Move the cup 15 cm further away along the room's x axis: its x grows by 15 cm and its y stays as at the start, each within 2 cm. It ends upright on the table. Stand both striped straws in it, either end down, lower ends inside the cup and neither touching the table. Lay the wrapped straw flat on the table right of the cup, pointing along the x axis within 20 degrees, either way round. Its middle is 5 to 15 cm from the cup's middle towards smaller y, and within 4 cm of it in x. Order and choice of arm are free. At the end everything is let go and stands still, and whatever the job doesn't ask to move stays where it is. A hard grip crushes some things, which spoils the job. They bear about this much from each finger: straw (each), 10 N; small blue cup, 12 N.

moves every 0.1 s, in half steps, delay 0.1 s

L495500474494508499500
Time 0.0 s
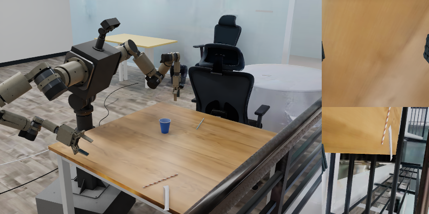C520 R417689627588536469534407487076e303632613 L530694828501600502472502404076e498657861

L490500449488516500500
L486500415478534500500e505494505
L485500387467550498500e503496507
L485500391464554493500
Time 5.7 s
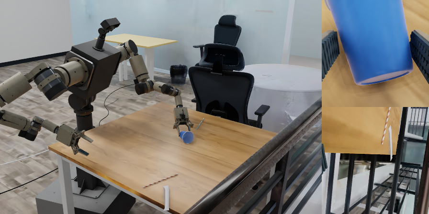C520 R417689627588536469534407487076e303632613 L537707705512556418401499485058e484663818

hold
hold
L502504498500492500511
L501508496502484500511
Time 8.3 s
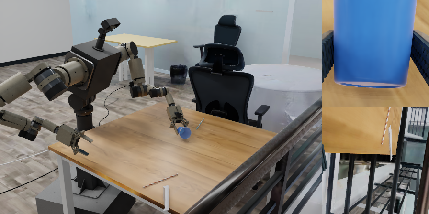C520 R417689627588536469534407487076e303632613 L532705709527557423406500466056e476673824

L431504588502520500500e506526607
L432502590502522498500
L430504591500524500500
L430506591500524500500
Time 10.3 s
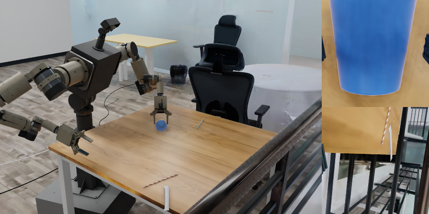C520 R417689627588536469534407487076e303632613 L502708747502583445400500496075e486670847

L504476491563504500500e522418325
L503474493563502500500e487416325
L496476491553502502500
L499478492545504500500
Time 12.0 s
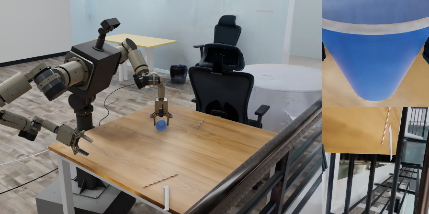C520 R417689627588536469534407487076e303632613 L502711748500599515400500500073e485642796

L498500498500500502487
hold
hold
hold
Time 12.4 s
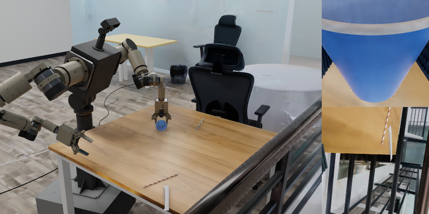C520 R417689627588536469534407487076e303632613 L502711748500599516400500500060e484642796

L500476500
L500452500
L500448498
L500452498
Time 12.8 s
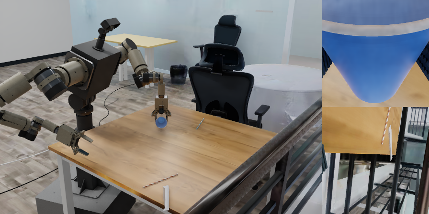C520 R417689627588536469534407487076e303632613 L502704748500599516400500500060e484640795

L502474498
L502494498
hold
hold
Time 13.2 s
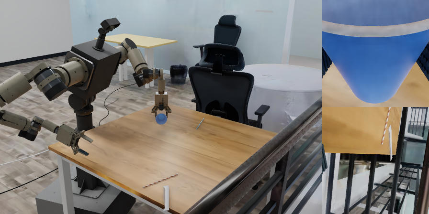C520 R417689627588536469534407487076e303632613 L502700748500599516400500500060e485639795

L511490484489496494500
L525480469479492488500
L538486452468488484500
L547492436459484479500
L545498439458484481500
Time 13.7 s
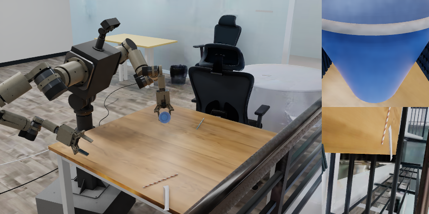C520 R417689627588536469534407487076e303632613 L510696737513599492401512489060e486645800

L545502439456484484500
L546502442456484484500
L543500447456484484500
L541500449457486486500
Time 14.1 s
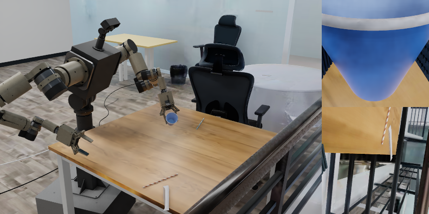C520 R417689627588536469534407487076e303632613 L520695724527589464405518474059e485655808

L542502451455486488500
L542500455453486490500
L539500460453488490500
L538500464453490490500e445556535
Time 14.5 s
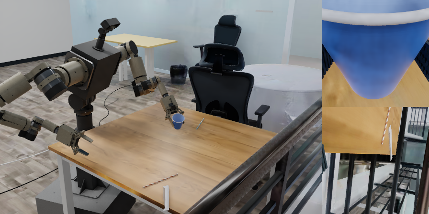C520 R417689627588536469534407487076e303632613 L529694712540567437410514458059e479668817

L537502469454490492500e442548525
L532516476456492494500
L527530483458496496500
L515548493480498500500
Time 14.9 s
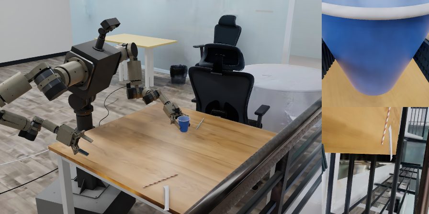C520 R417689627588536469534407487076e303632613 L538694705548537420414503449059e468677823

L502562502
L500542500
L500528500
L500514500
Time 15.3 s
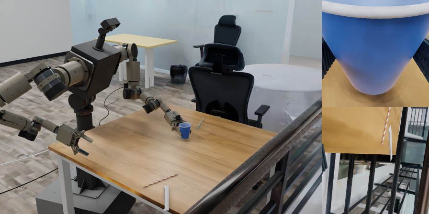C520 R417689627588536469534407487076e303632613 L539704705548533419414500449058e463679822

hold
hold
hold
L498504500
L496510503
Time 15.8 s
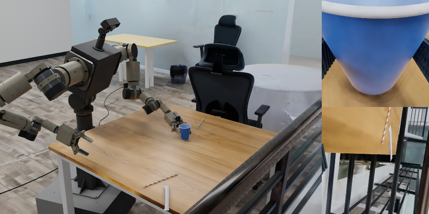C520 R417689627588536469534407487076e303632613 L539705705548534419414500449058e462679822

L498506502
hold
hold
hold
L500500500500500500518
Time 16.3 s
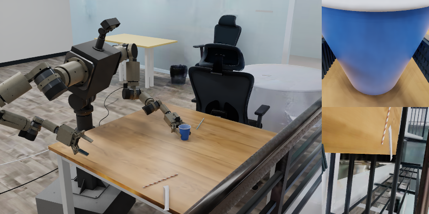C520 R417689627588536469534407487076e303632613 L538706705548534419414500449058e461680822

L500500500500500500518
L489492518500500500512
L478484537
L466480555500500500481
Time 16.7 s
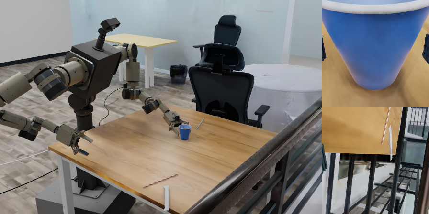C520 R417689627588536469534407487076e303632613 L537705708548534419414500449075e461681826

L456474569500500500481
L492480577509494527487
L530482582519488549500e611464548
L564468580524472538500
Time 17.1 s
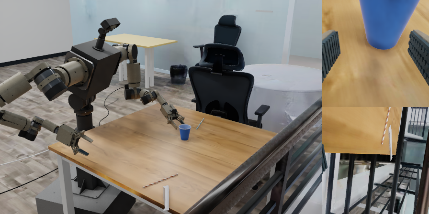C520 R417689627588536469534407487076e303632613 L533701724545546423417490445056e465683837

L588470579528458527500
L587472571523448516500
L586472569522442506500
L574484559518446501500
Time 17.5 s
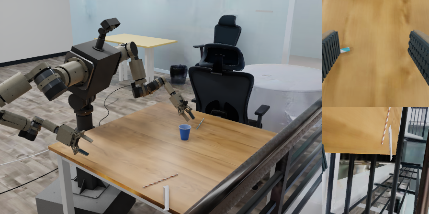C520 R417689627588536469534407487076e303632613 L551696743557568453444490418056e478673829

L565492551516448497500
L544510530508466499500
L529520511504484497500e516486497
L514514508502494500500e513492506
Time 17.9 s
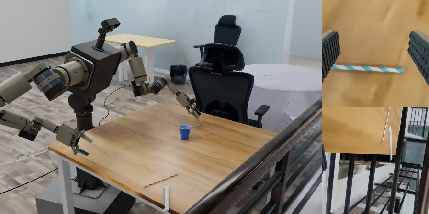C520 R417689627588536469534407487076e303632613 L564696752568570480473499404056e480667818

L502502502
hold
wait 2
L513514516501496506500
L526530532502494512500
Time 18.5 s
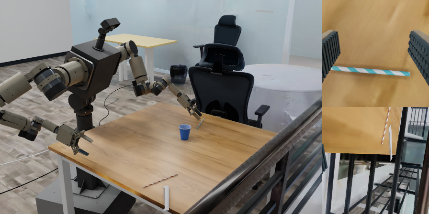C520 R417689627588536469534407487076e303632613 L565698753568571482475499403056e483666819

L541542547506492519500
L552552559507488525500
L534542538503490516500
L512536518501496506500e512494512
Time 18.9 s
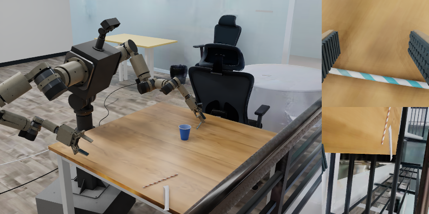C520 R417689627588536469534407487076e303632613 L574708763558581489482500402056e488661820

L486524511e499512516
L471506509502498500500
L453504509500482500500
L438502508498466500500
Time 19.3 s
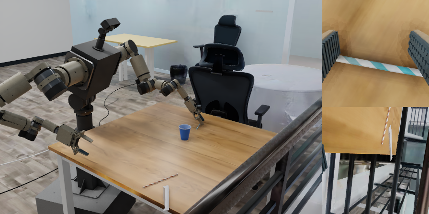C520 R417689627588536469534407487076e303632613 L570712766557582492486500401056e487663821

L451492501498476500500
L469480498500486500500
L485470495503508506500e522486506
L496464489504528509500e541478523
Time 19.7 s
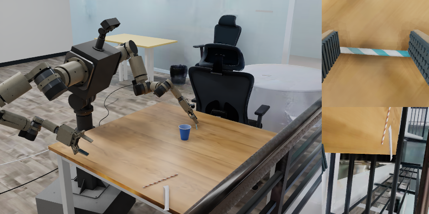C520 R417689627588536469534407487076e303632613 L560709766556583500500500400056e483664817

L502468489506546511500
L497478486509562515500
L499480486507566513500
L499482486504566511500
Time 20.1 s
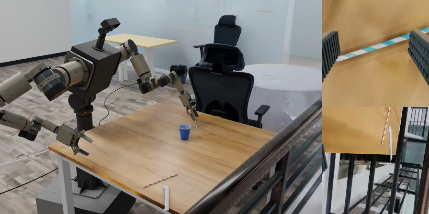C520 R417689627588536469534407487076e303632613 L559704763544589484460503409056e492659824

L499484486501566508500
L499486484497568505500
L499486484494568501500
L499484484492566500500
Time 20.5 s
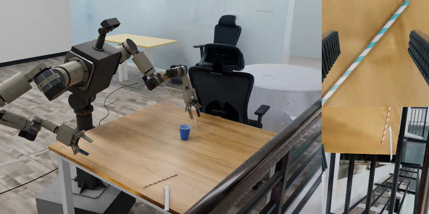C520 R417689627588536469534407487076e303632613 L558700758524590464418500443056e500652832

L499484484489560498500
L499484484489556496500e515468495
L499486486491542496500e508476486
L497484484491526498500
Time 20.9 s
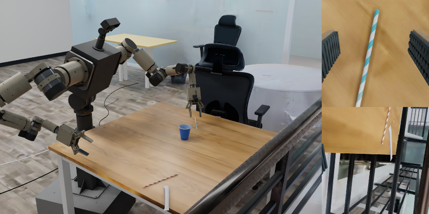C520 R417689627588536469534407487076e303632613 L557697755506587451401499486056e505645834

L499492494496512499500
hold
hold
hold
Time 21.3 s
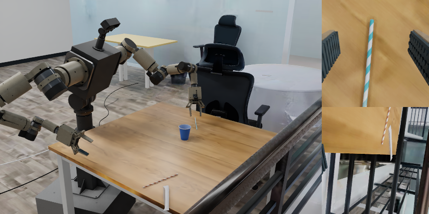C520 R417689627588536469534407487076e303632613 L557696753503585448400500495056e506642834

L504516511502502500468
L506532523502504500468
L508548531504506499478
L509560537506508501500
